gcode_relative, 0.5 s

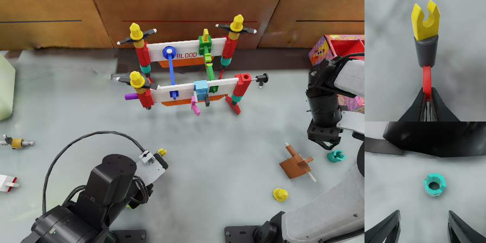R 249 -428 61, -35 -55 -76, -82 58 -5, 54. L 180 107 62, 57 -24 -78, -70 -65 -31, 7. Camera 80 6 553, 43 -1 -90, -3 -100 0

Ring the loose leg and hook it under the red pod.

T1 G91 G1 X-1.7 Y-1.0 Z-2.8 A-0.6 B0.2 C-0.5 S54.5
T2 G91 G1 X0.0 Y0.0 Z0.0 A0.0 B0.0 C0.0 S0.0
